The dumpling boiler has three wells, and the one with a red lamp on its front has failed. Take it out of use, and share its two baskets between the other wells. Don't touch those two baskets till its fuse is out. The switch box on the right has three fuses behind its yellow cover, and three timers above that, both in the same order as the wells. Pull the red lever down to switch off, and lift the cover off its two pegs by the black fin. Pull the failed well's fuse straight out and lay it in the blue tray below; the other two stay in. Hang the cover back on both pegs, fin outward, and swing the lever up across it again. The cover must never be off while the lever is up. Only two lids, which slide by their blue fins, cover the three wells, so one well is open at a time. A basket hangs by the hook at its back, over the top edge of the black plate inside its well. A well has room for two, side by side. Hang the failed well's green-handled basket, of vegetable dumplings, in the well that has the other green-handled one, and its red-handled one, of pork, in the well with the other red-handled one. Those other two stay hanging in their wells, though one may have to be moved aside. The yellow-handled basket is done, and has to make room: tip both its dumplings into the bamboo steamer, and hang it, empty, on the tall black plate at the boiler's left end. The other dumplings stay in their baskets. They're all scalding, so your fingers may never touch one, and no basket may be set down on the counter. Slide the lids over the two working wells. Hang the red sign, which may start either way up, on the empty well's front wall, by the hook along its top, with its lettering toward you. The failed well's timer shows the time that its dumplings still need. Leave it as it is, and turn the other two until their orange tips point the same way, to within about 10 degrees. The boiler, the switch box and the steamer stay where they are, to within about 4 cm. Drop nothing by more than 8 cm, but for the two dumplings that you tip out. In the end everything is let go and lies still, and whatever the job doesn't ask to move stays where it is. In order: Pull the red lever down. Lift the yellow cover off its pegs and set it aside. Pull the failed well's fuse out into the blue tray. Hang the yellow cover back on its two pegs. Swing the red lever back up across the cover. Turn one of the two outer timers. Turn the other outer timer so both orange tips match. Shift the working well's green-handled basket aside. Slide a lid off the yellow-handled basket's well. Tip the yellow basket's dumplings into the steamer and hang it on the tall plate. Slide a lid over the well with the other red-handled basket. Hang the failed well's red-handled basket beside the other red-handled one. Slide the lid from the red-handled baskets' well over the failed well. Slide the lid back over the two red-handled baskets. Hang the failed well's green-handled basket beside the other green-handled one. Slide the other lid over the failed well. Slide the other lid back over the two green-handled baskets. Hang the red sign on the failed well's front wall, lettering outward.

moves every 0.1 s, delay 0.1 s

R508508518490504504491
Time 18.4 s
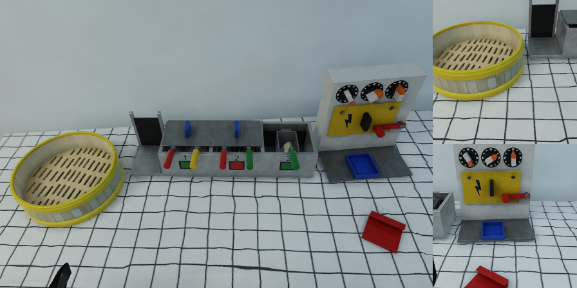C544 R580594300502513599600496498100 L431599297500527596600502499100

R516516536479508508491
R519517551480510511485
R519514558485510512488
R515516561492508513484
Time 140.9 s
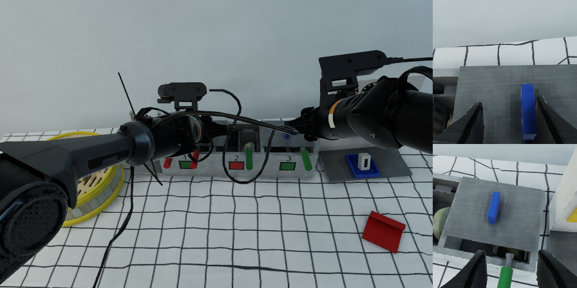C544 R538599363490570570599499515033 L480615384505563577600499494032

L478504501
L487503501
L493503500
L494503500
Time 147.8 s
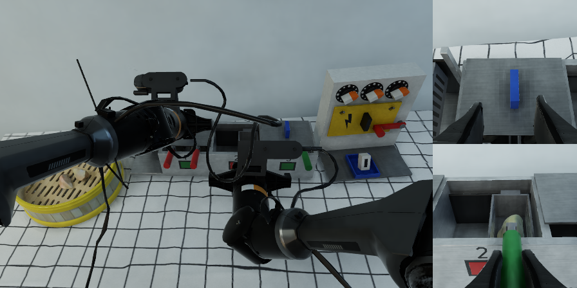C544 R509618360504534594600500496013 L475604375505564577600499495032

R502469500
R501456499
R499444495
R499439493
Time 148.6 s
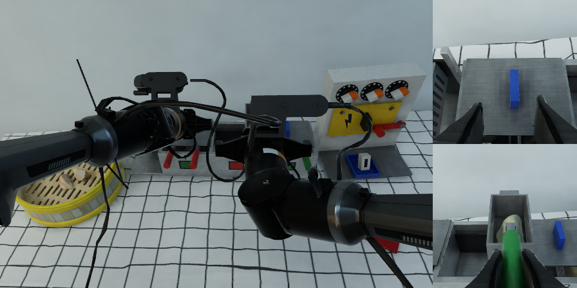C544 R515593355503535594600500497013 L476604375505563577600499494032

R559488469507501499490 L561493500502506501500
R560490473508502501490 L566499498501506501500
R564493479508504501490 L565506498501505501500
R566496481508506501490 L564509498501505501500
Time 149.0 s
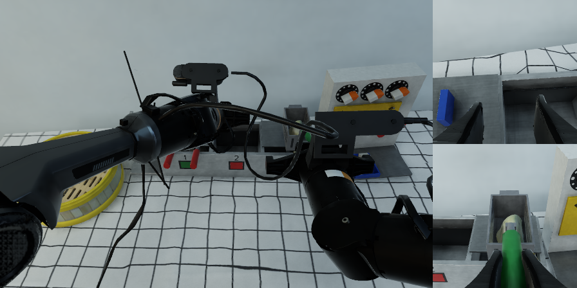C544 R534590344503530595600499497013 L496600376510560579599500488032

R560500488507508501490 L563512499501504500500
R554503494506509500490 L562513500501503500500
R540502498505507500490 L556516499501502499500
R529500499504506500490 L549518498
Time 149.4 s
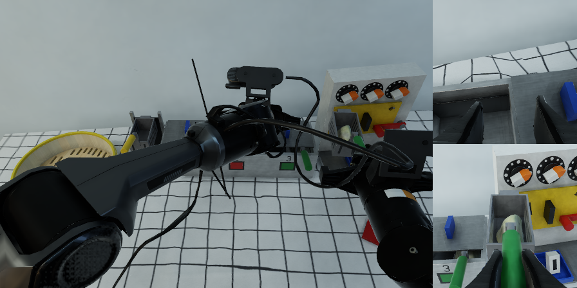C544 R553592341511526596599500489013 L518602376515558580598500482032

R516496500504503500490 L534517499500500500500
R509494500503502500490 L523514500500500500500
R505494500503501500490 L511509500
R504494500 L504506501
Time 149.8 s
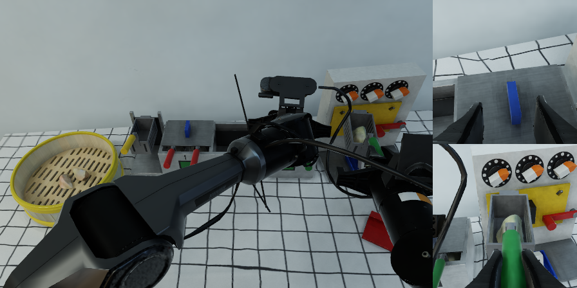C544 R558593341513524596599501486013 L530607376516557581598500481032

R503495499 L501504501
R503495499 L500504500
R503496499 L500505500
R502497500 L500505499
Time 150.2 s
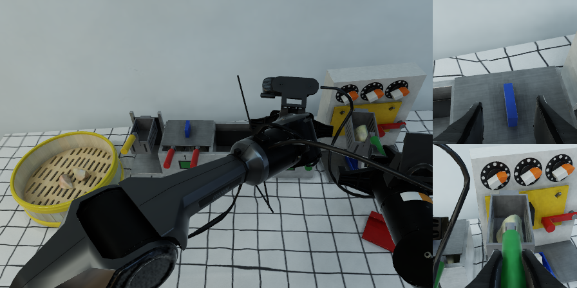C544 R559592341514523596599501486013 L530607376515557581598500482032

R501498500 L500505499
L500503500
L500502500
hold
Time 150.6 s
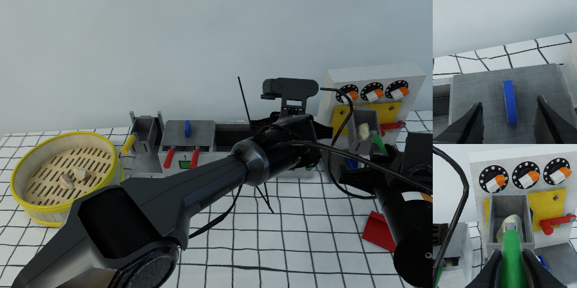C544 R559592341514522596599501485013 L530608376515557581598500482032

hold
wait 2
L501510508
L504521516501501500500
L492524519
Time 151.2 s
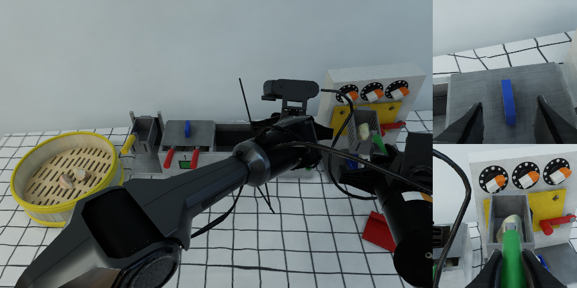C544 R559592341514522596599501485013 L531609377515557581598500482032

L482520517
L467509514
L460500510
L454494509502500497500
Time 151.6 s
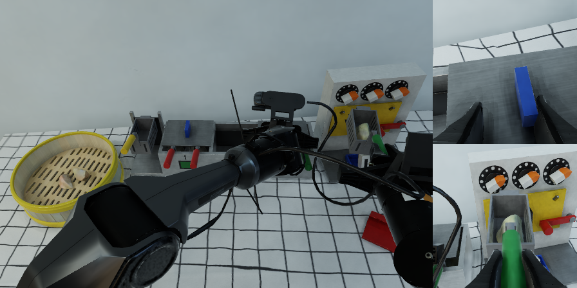C544 R559592341514522596599501485013 L525618380516558580598501480032

L450494509
L449494509
L448493509
L456493508
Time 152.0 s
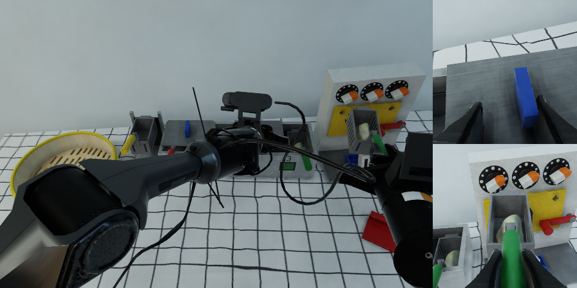C544 R559592341514522596599501485013 L512618381518558580598500479032

L464493508
L477493506
L487493504
L492494503
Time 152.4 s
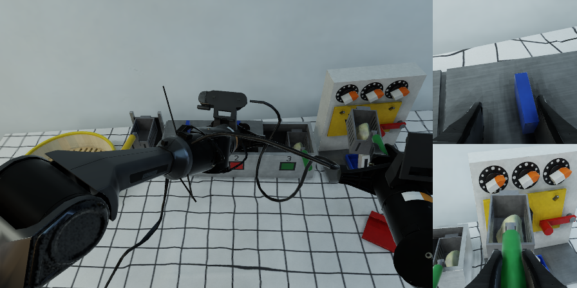C544 R559592341514522596599501485013 L502617382517558580598500479032

L494494503
L494494503
L494494503
L494494503
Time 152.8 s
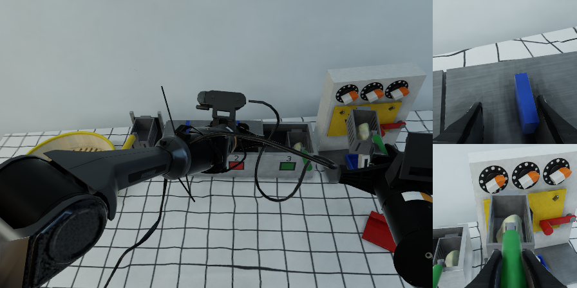C544 R559592341514522596599501485013 L502617382518557580598499479032

L495495502
L496496502
L496497502
L497497502
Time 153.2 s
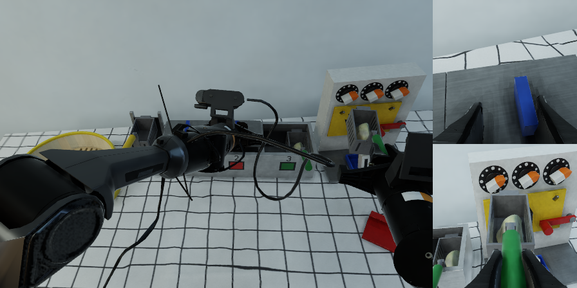C544 R559592341514522596599501485013 L502617382519557580598498478033

L497498502
L497498502
L497498502
L497498501
L497498501
L497498501
L497498501
L498498501
L498498501
L498498501
L498499501
L498499501
L498499501
L498499501
L498499501
L498499501
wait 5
L504496500500499501500
L510492499500497501500
R476500503496496499490 L508476486
R452500507493492498490 L506464472
R436501518491491499490 L496469470491498504500
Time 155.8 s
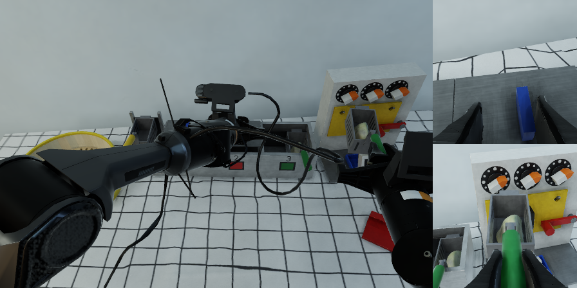C544 R556591341513523596599500486013 L500610382513556582599499485033

R432505527489492499490 L494486472481498507500
R435507536490494500490 L500508477473503505500
R438508541491496501490 L505517483472508501500
R456515535492497501490 L510517489479510498500
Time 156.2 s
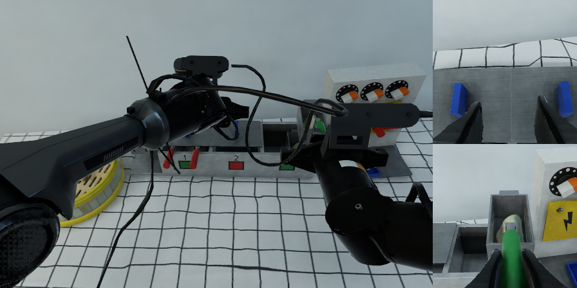C544 R535590351507531595600499493013 L489600376501570571600504495033

R472523527491498501490 L515517493485510498500
R484523517493498501490 L521519495492509498500
R490519513494499501490 L525518496496508499500
R494511508496499501490 L526517497499507499500
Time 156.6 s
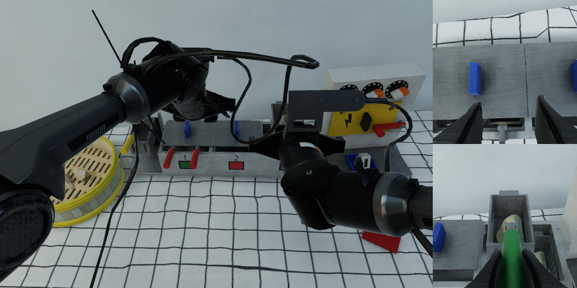C544 R526596359505538592600499495013 L485600374504581558600501492033

R495506504 L526516498500507499500
R496504502 L526515499500506499500
R495504502 L526515499500506499500
R495504502 L523512499501506498500
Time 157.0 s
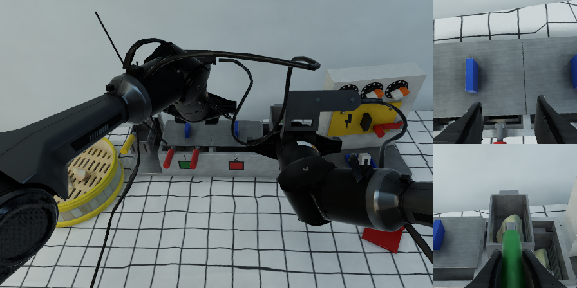C544 R526597360505540592600499495013 L487602374504582557600501491033

R495503502 L517505500502504498500
R496503502 L510501501502503499500
R498502501 L503502500
hold
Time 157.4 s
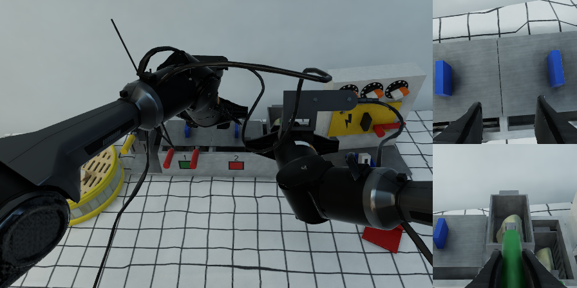C544 R525598360504541591600500496013 L492604374508581558599499486033

hold
hold
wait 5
R499505500
R499510501
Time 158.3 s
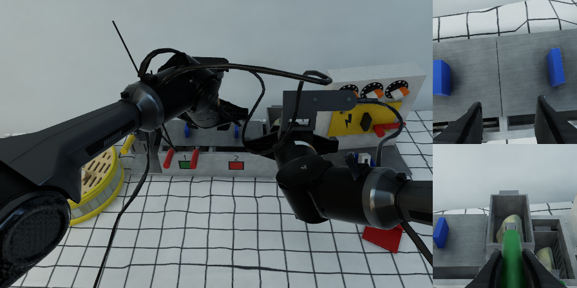C544 R525598360504541591600500496013 L492604374508581557599500486033

R499513501
R499515500
R500511499
R501507498
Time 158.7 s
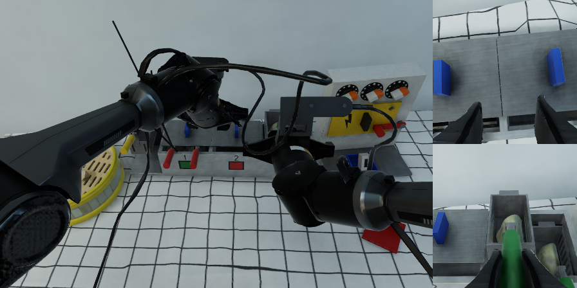C544 R524602361504541591600501496013 L492604374508581557599500486033

R501503498
R501501498
R501501498
R501502498
R501501499
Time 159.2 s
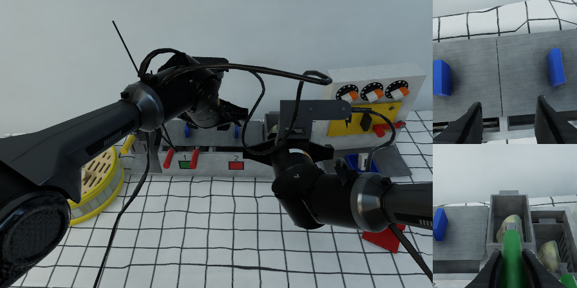C544 R524603361504541591600501496013 L492604374508581557599500486033

hold
hold
hold
hold
